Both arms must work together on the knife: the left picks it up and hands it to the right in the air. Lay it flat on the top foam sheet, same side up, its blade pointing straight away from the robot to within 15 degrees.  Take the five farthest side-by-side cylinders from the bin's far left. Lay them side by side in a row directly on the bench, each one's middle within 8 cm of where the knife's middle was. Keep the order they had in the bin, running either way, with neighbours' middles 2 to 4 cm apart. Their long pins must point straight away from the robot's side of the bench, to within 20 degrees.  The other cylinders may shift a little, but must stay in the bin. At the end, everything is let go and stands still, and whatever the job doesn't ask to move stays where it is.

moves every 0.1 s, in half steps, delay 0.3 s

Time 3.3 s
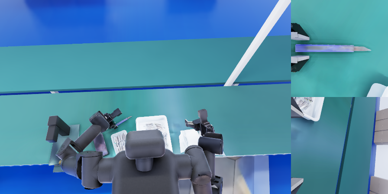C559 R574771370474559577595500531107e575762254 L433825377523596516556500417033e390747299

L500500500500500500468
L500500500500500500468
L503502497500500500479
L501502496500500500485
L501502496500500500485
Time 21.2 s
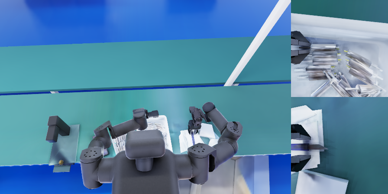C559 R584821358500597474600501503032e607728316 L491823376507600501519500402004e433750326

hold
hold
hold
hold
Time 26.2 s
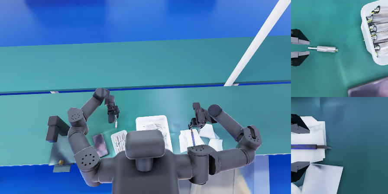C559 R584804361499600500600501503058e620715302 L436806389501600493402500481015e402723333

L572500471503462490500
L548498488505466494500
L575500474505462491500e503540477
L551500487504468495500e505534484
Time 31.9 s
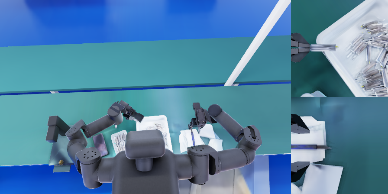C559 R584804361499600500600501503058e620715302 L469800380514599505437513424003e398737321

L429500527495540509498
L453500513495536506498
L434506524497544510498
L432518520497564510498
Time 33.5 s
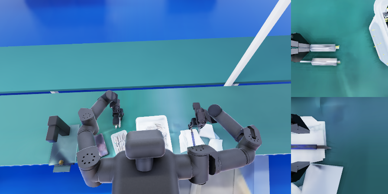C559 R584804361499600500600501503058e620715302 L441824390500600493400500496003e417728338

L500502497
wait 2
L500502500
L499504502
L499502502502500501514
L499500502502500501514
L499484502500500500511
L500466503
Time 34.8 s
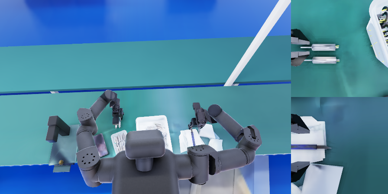C559 R584804361499600500600501503058e620715302 L441817389499600492400498495015e412727336

L579456463504438488494
L595482459507430485494
L608498446507428485500
L611500446509426486500e513574452
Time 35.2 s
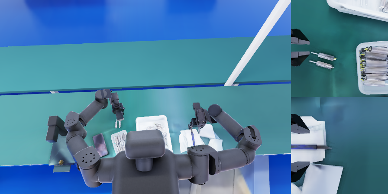C559 R584804361499600500600501503058e620715302 L449800388505600496409503458014e399729328

L616500445510424488500e541584461
L622500442510422488500e571586475
L618502443509420489500e599576492
L612508444506420492500e622562508
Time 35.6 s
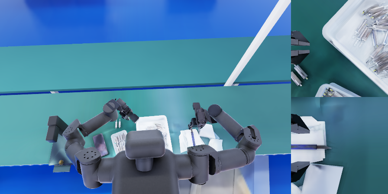C559 R584804361499600500600501503058e620715302 L469800380511599508442513420010e400740320

L585534455498424496500e625548511
L561558469491428498500e621538503
L527574483480450499500
L506576492473468499500
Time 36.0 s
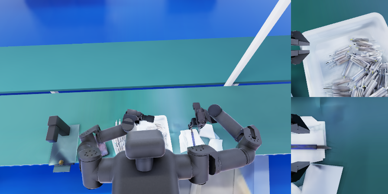C559 R584804361499600500600501503058e620715302 L485801373509598518486519403010e415751318

L494558501478482498500
L499538502486494499500
L499518502494498498500
L499506502
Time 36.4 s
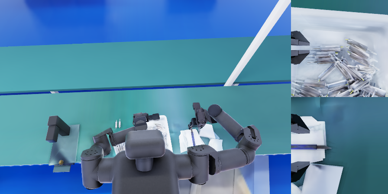C559 R584804361499600500600501503058e620715302 L491816369506600504519503402010e432757317

hold
hold
hold
hold
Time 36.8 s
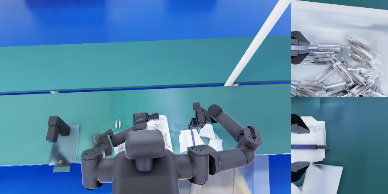C559 R584804361499600500600501503058e620715302 L491819369507600502520500402010e434758316

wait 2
L499510502
L499522502
L498524499
L501518498
L501510498
L501504498
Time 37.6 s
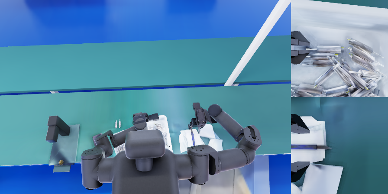C559 R584804361499600500600501503058e620715302 L490822369507600502520501402010e434759315

L500502500497500500491
L502502501497500500491
hold
hold
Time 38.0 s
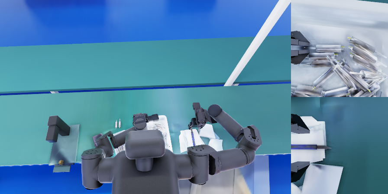C559 R584804361499600500600501503058e620715302 L490823369507600501520500402004e434759314

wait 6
L499480504506500502498
L497460510512500502498
L497426510520514501498
L494402508526526503498
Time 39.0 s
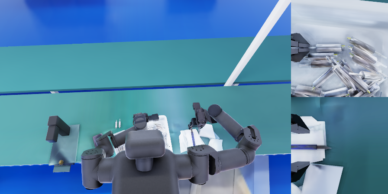C559 R584804361499600500600501503058e620715302 L490823369506600501520500402003e434759315

L479408514524548502498
L464426519517566501498
L434458534506572499498
L419480545500574500498
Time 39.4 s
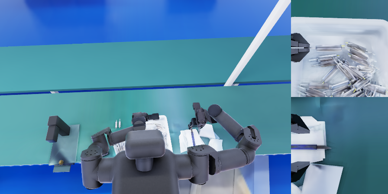C559 R584804361499600500600501503058e620715302 L489805371507599515500515401003e423753318

L403492553495574503498
L400494553491574508498
L397494558491576511498
L394494561491578514498e496430553
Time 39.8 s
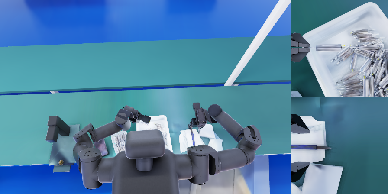C559 R584804361499600500600501503058e620715302 L476801377515599508447515416003e405744320

L399506555493582515498e522438562
L407512551496580515498e550446569
L437510534497554510498e542464550
L453540523498544509498e557478544
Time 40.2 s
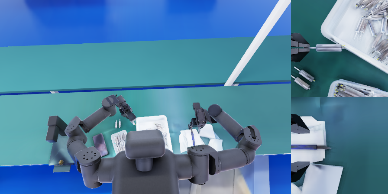C559 R584804361499600500600501503058e620715302 L459801386509600496412506454003e401732327

L468572518498546506498
L481594505496530505498
L487594503499512504498
L493572497
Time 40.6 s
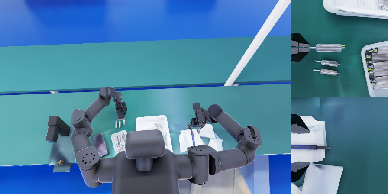C559 R584804361499600500600501503058e620715302 L450810392502600493400501492003e412727336

L495546493
L497522497
L497508497
L497502497
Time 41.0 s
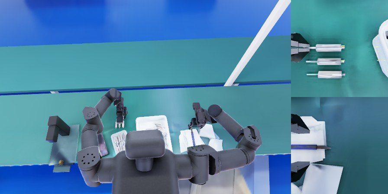C559 R584804361499600500600501503058e620715302 L449824392500600493400500497003e424728340

hold
hold
hold
hold
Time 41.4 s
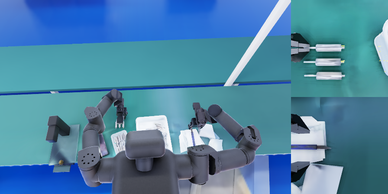C559 R584804361499600500600501503058e620715302 L448825392500600493400499497003e426728341

L499502502
L500502503
L500502503500500500514
L500504503500500500514
L499482502500500500511
L501464498
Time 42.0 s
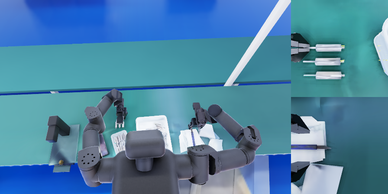C559 R584804361499600500600501503058e620715302 L448825392500600493400500497005e426728341

L503420503501490498500
L510386500501482498500
L527388489503462493500
L544410477505444491500
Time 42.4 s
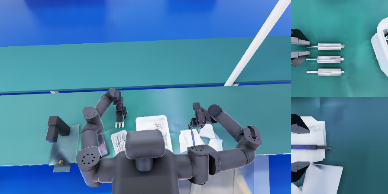C559 R584804361499600500600501503058e620715302 L448817392498600492400498494015e419728338

L567452452504434488494
L585480443507428485494
L595498433507426485500
L598500430509422486500
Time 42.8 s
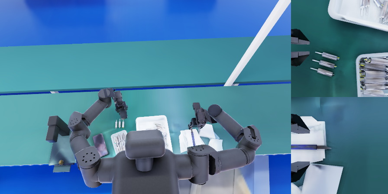C559 R584804361499600500600501503058e620715302 L455798389505600496410503457014e403732329

L603500427510418488500
L610498424513416487500
L609504426510414490500e593568490
L606510426508412491500e619554512
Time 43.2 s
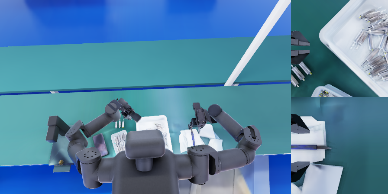C559 R584804361499600500600501503058e620715302 L471798379511599507444512418010e403742320

L583536441499416494500e625542514
L565562455493418497500e629536506
L533582475481444498500
L509588492474466497500
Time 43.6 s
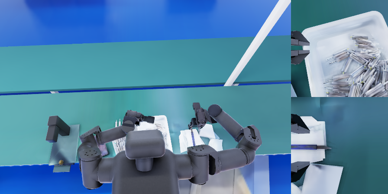C559 R584804361499600500600501503058e620715302 L487801368507598517497518402010e418753317

L497566500478482495500
L500542500485494496500
L499520502494498498500
L499506502
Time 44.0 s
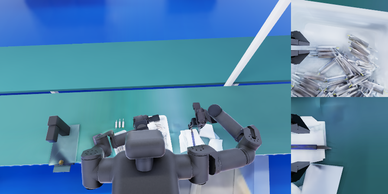C559 R584804361499600500600501503058e620715302 L491816364506600504526503403010e433759315

hold
hold
hold
hold
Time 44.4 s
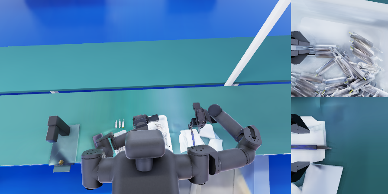C559 R584804361499600500600501503058e620715302 L491819364507600502526500404010e435760312

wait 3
L499512502500498500500
L497522503500496503500
L498524499
L500518497
L500510497
L500506497
L501502498498500499491
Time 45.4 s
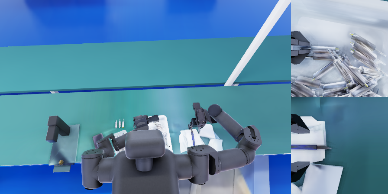C559 R584804361499600500600501503058e620715302 L491822365506600502528501404010e436761311

L500502500498500499491
L500500500
hold
hold
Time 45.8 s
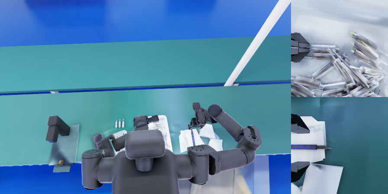C559 R584804361499600500600501503058e620715302 L491823365506600502528500404003e436761311

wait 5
L494498511
L488496518
L485484524504500501498
L488472521506500502498
